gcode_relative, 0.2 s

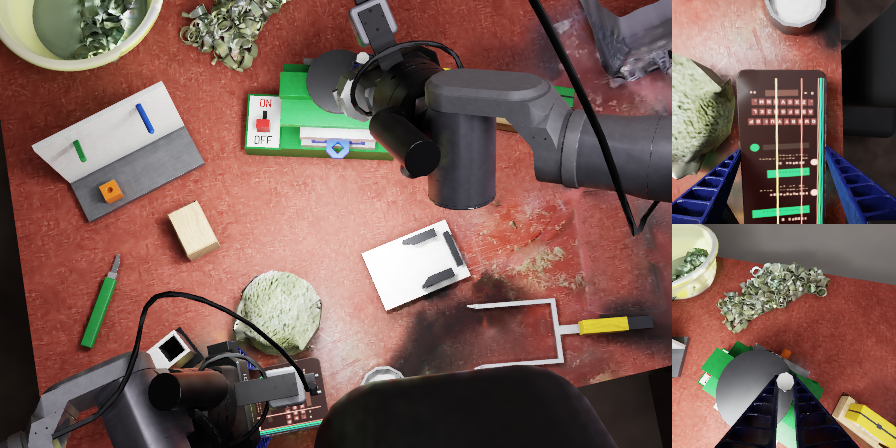R 556 -50 167, 68 25 -69, 35 -94 0, 16. L 169 128 33, 3 -38 -92, -100 -8 1, 86. Camera 133 36 1120, 23 -3 -97, -12 -99 0

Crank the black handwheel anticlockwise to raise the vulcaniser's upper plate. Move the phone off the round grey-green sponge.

T1 G91 G1 X9.8 Y8.2 Z1.0 A0.0 B0.0 C0.0 S0.5
T2 G91 G1 X0.4 Y0.0 Z0.1 A0.0 B0.0 C0.0 S44.8
